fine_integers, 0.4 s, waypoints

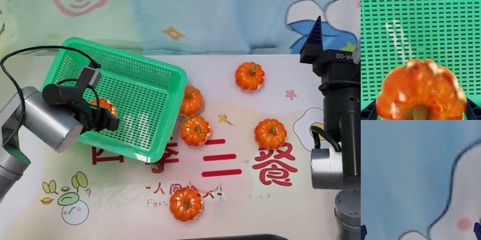R 499 -327 396, 98 -20 -9, -20 -98 1, 103. L 442 194 115, 32 -18 -93, -39 -92 5, 82. Camera 167 10 1023, 26 -2 -97, -7 -100 0
49905,-32669,39593,22064,-2205,20186,10340,44213,19420,11533,29171,-5731,5442,8219

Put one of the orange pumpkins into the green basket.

49904,-32678,39608,22061,-2176,20174,10340,43848,19361,6157,29221,-5727,5329,6982
